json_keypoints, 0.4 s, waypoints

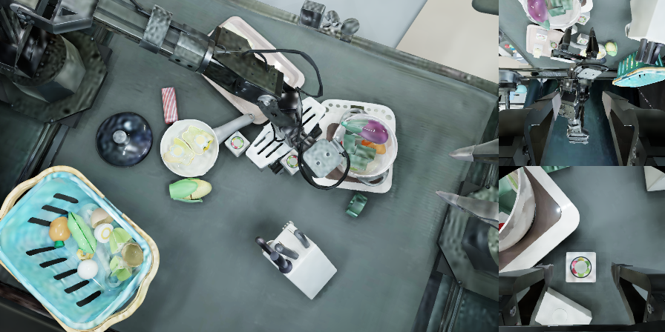R -7 54 51, 18 35 -92, 89 -46 0, 60. L -5 241 287, 0 -82 -57, 100 1 -1, 46. Camera 153 38 757, -16 -8 -98, -37 93 -1
{"right": {"points": [-28.1, 12.6, 161.8, -42.5, 72.7, 51.5, 28.7, 36.3, 51.3]}, "left": {"points": [-4.9, 340.1, 355.3, 27.9, 241.6, 286.7, -38.1, 241.2, 287.5]}}

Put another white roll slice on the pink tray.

{"right": {"points": [-29.0, 15.9, 129.4, -43.1, 74.4, 18.3, 27.4, 38.4, 18.6]}, "left": {"points": [-6.7, 332.3, 346.6, 26.9, 237.1, 273.8, -39.5, 236.8, 273.8]}}
